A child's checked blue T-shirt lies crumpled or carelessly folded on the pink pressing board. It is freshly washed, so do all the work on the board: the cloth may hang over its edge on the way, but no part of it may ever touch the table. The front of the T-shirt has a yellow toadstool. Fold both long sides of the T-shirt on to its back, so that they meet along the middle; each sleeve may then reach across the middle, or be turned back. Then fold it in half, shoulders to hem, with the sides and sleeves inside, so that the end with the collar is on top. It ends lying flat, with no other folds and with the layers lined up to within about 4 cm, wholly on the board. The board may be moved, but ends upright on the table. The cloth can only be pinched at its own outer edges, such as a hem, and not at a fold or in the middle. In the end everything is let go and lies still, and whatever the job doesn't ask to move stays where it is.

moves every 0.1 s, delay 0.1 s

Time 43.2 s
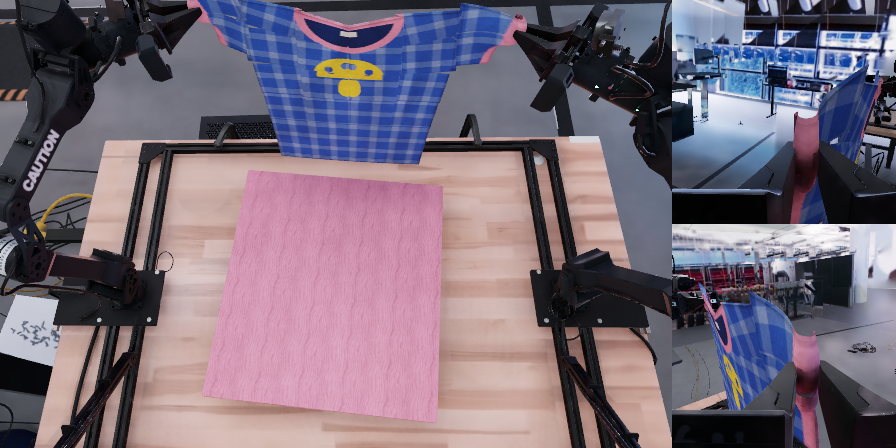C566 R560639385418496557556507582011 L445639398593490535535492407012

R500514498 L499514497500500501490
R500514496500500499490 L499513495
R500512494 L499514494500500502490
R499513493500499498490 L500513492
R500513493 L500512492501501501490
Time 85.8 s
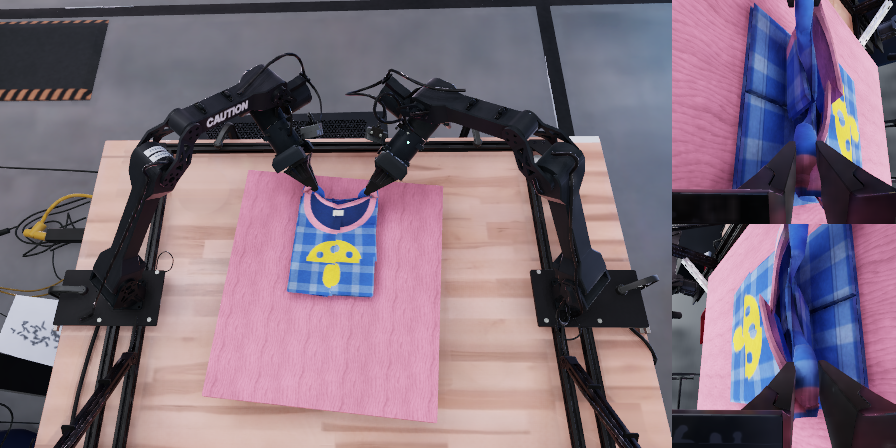C566 R509728367438552440508579560012 L484728369554550432496421439011

R500500500500500500519 L500500501500501500521
R500500500500500500519 L500500501500501500521
R500499499500500500516 L500500500500500500516
R501500502 L501498498
R501500502
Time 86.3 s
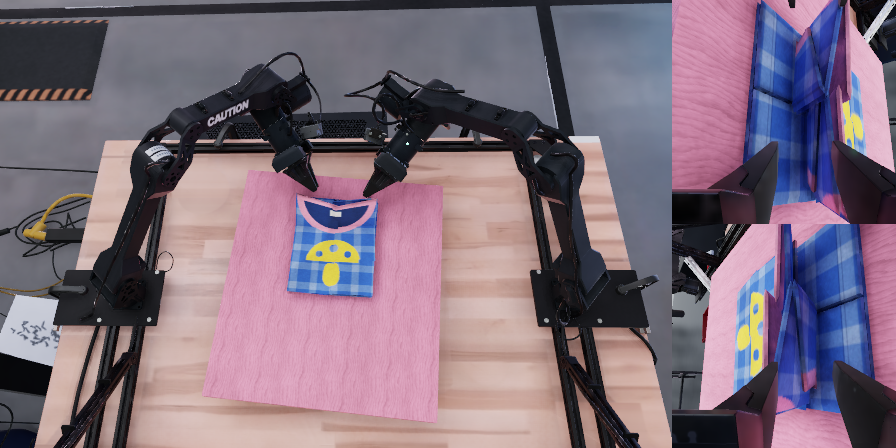C566 R509728366439551440507580560029 L484729369553551432496422438030

hold
hold
R513488509502500500521 L487487511504497498521
R528476518505500501521 L475475520507493496521
R536469515511500502513 L467470517512494495513
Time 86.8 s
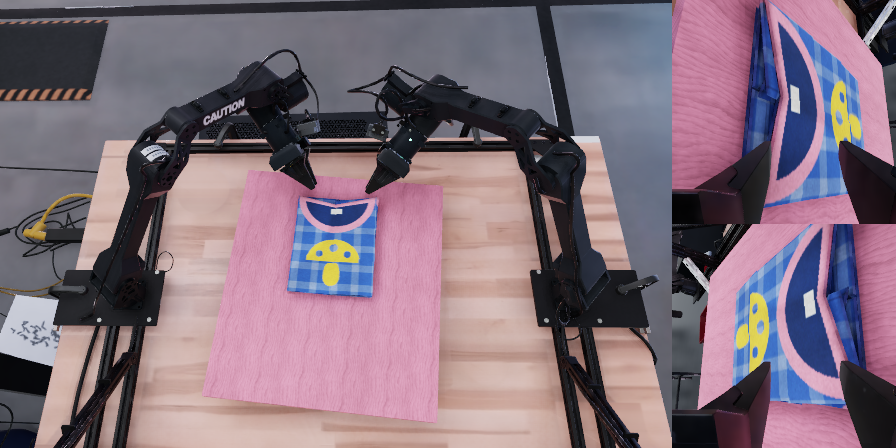C566 R512725368438552441507578562042 L481725372556552435497424436043

R535472506515500502500 L467472507515497497500
R533474500519500502500 L467474500518499498500
R533474498520500502500 L466474498518499498500
R533474497521500503500 L466475497518500498500
R533473497521500503500 L466474498518500498500
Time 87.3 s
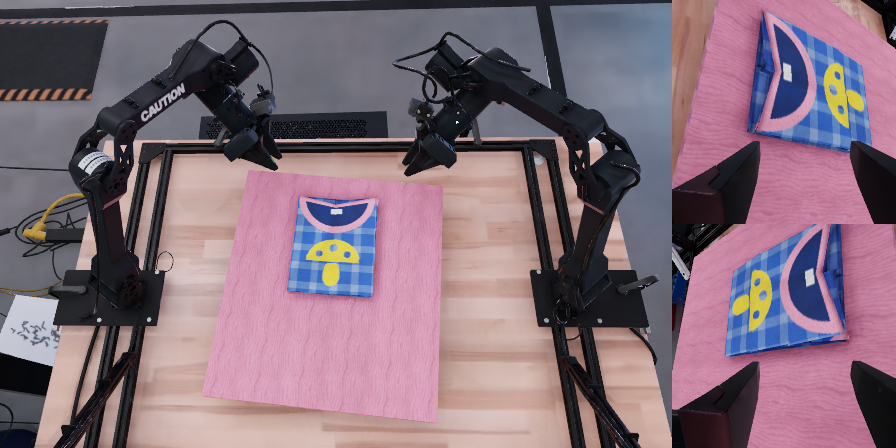C566 R531709371436566460504555584049 L463709375562565456496447415050

R521484499512500502500 L479485498511500499500
R507496500504500500500 L493495499504500500500
hold
hold
hold
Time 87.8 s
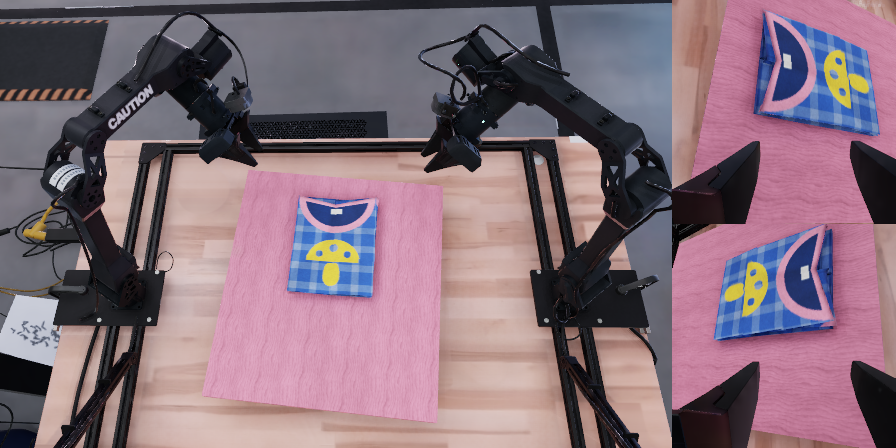C566 R536705370435569467503545589049 L457705374563568462495456411050

hold
hold
hold
hold
hold
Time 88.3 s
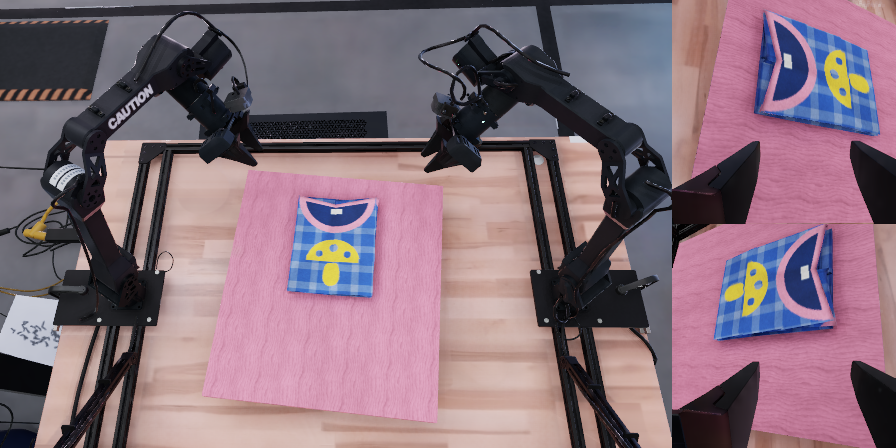C566 R536705370435569467503545589049 L457705374563568462495455411050

hold
hold
hold
hold
hold
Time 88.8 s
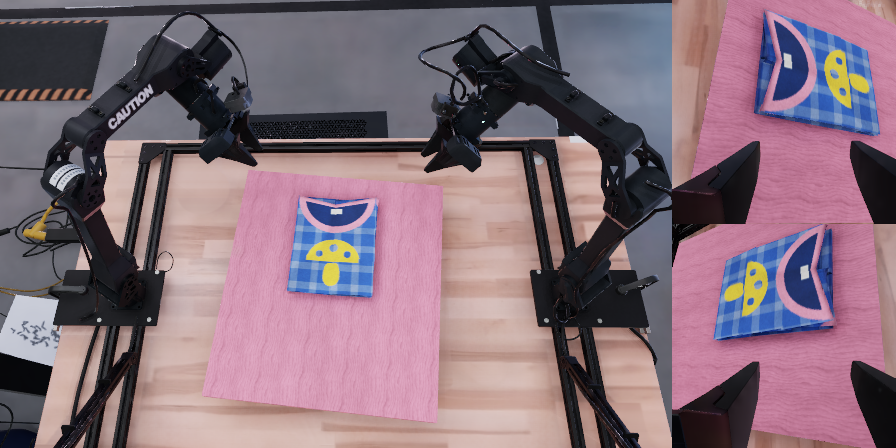C566 R536705370435569467503545589049 L457705374562568462495455411050

hold
hold
hold
hold
hold
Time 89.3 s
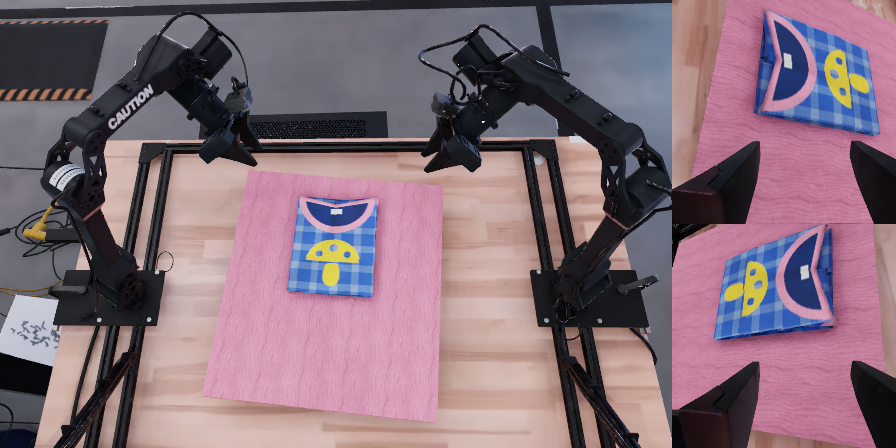C566 R536705370435569467503545589049 L457705374562568462495455411050

done
